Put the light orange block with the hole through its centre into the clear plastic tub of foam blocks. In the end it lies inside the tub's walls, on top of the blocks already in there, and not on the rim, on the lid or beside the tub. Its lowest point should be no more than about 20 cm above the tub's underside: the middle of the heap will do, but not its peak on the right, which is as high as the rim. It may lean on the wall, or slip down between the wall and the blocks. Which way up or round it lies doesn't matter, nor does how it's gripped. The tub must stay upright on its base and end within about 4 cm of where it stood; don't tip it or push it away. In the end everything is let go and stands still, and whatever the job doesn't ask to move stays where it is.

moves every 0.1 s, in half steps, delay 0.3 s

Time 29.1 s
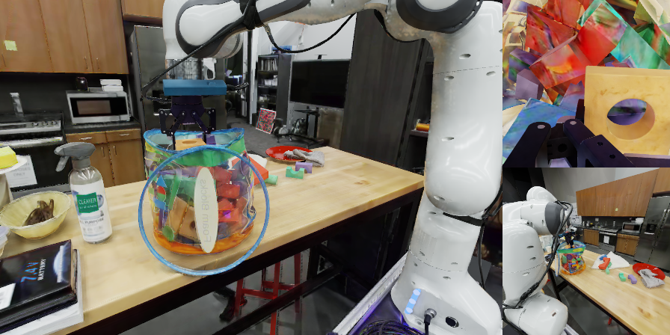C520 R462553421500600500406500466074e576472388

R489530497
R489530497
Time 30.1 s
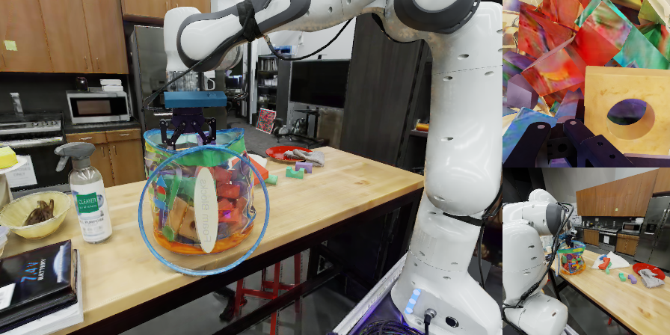C520 R462558421500600500406500466074e575472389

R495502504
R497498503
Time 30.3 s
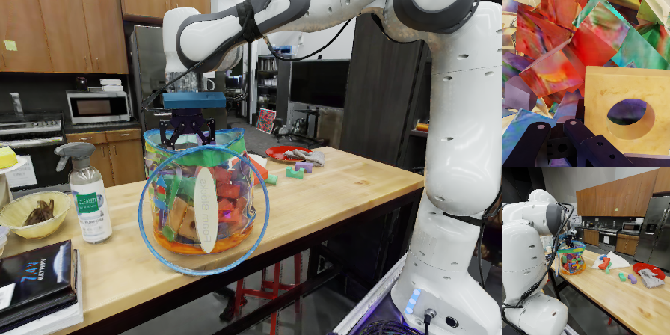C520 R461559421500600500406500467074e575472389

R497496503
R496496501
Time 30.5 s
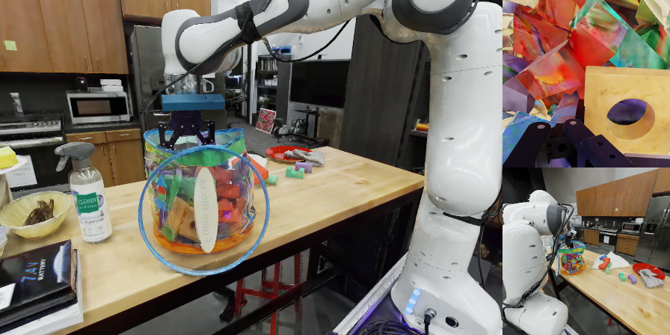C520 R461560420500600501405500467074e575473389

hold
hold
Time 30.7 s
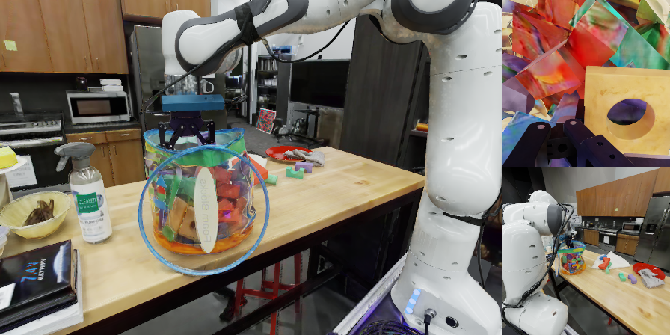C520 R461560421500600501405500468074e574473389

hold
R502500499500498500514
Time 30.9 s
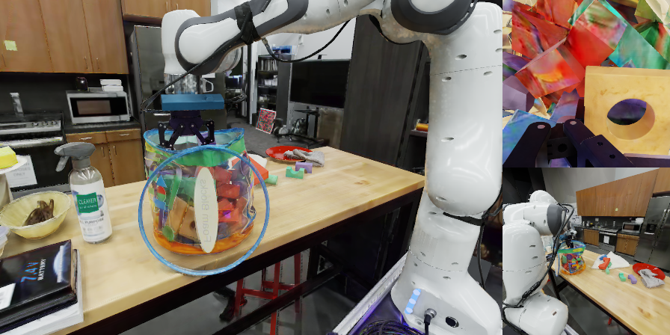C520 R460560421500600501405500468074e574473389

R504500499500498500514
R504500499500498500514
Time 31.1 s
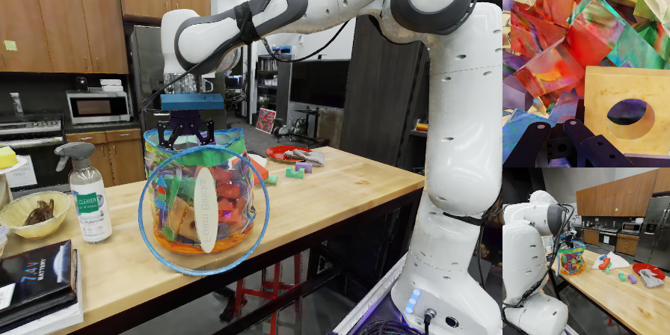C520 R460560421500600501405500468074e574473389

R504500499500498500508
hold
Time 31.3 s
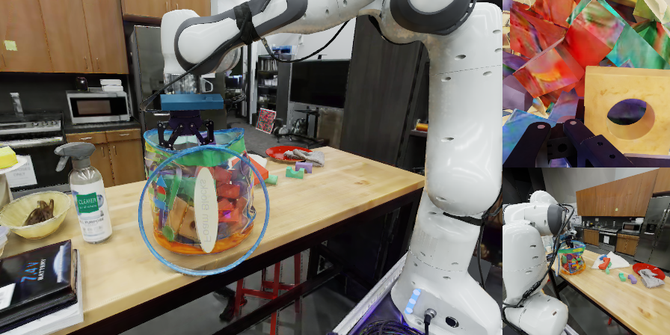C520 R460560421500600501405500468080e574473389

hold
hold
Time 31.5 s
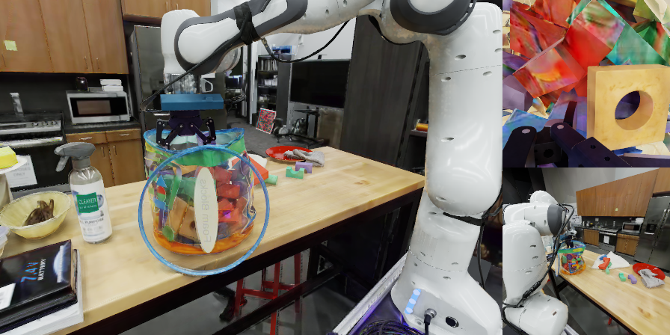C520 R460560421500600501405500468088e574473389

hold
hold
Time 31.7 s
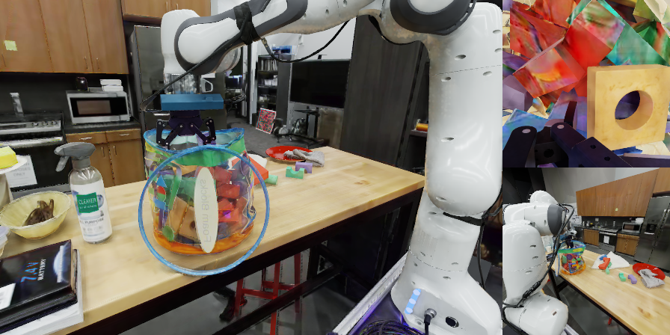C520 R460560421500600501405500467088e574473389

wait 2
R504476499
R504454499
R504418499
R504388499
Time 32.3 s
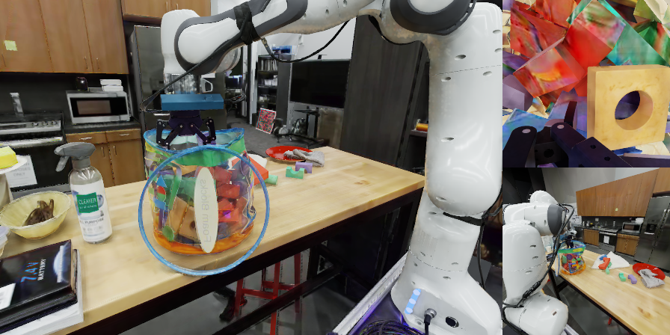C520 R460560421500600501406500467088e574473389

R501370498
R501364496
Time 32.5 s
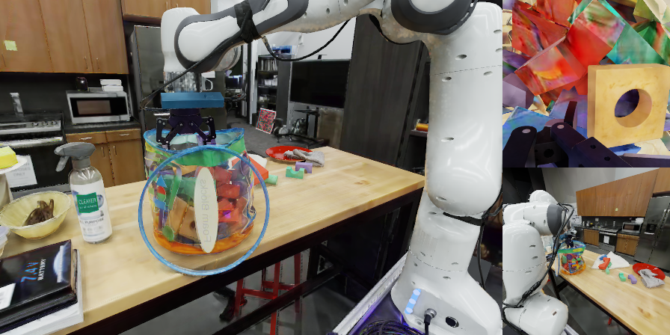C520 R460556421500600501406500467088e575472388

R498372494
R496384493
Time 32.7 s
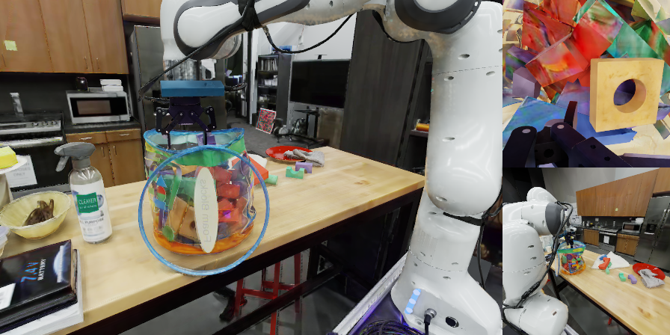C520 R461547421500600502406500467088e576472388

R494424494
R493458496
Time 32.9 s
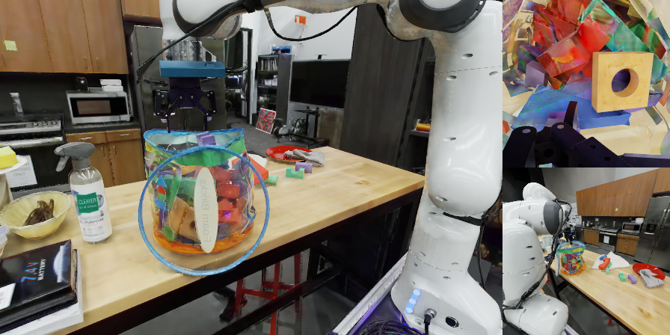C520 R461537421500600503406500467088e577471387

R493486496
R493500498
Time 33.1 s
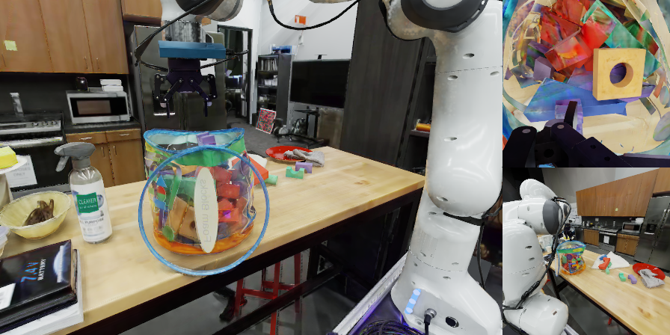C520 R461529421499600503406500467088e577471387

R491504498
R491502498
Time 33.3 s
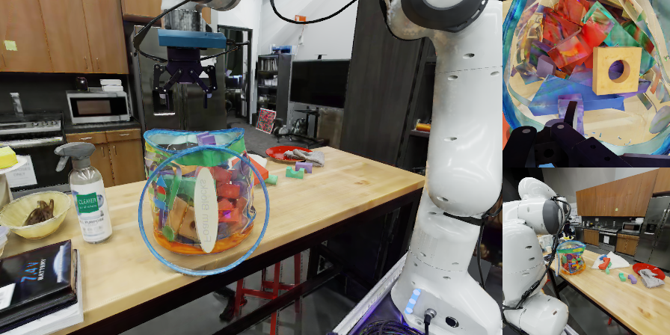C520 R462527421499600503406500467088e577471387

R491502498
R493500498
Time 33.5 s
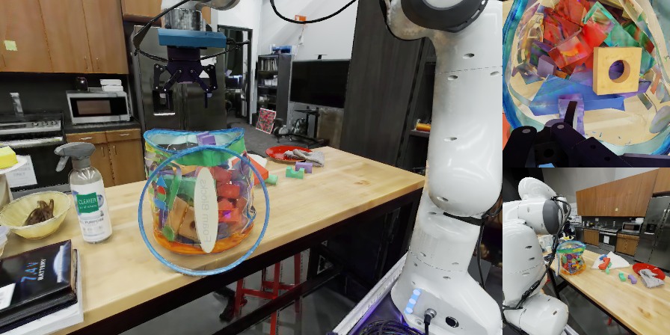C520 R462528421499600503406500467088e576471387

R495498497
hold
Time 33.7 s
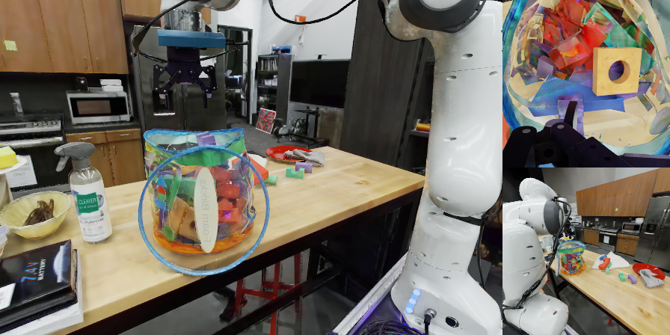C520 R461528421500600502406500467088e576472387

hold
hold
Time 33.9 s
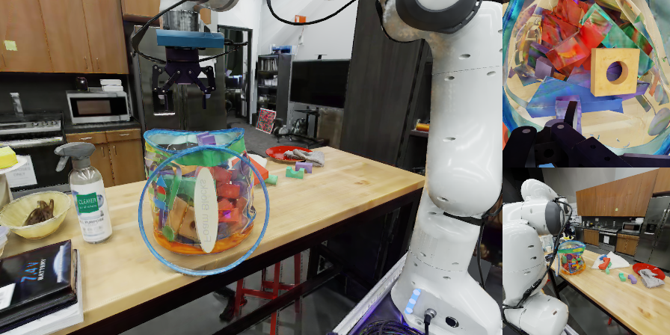C520 R460528421500600501406500467088e575472388

hold
hold
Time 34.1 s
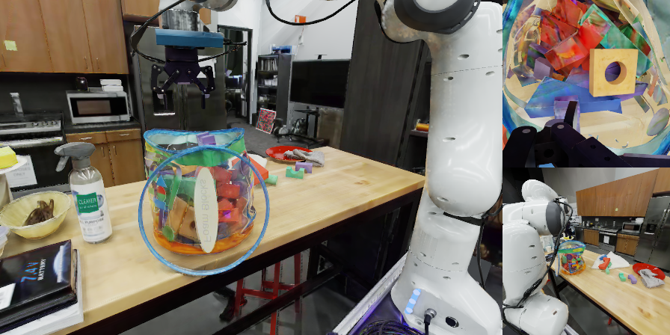C520 R460528421500600500406500467088e575472388

hold
hold
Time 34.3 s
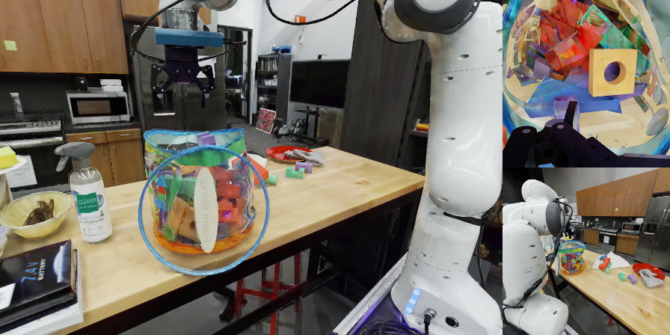C520 R460528421500600500406500467088e575472388

hold
hold
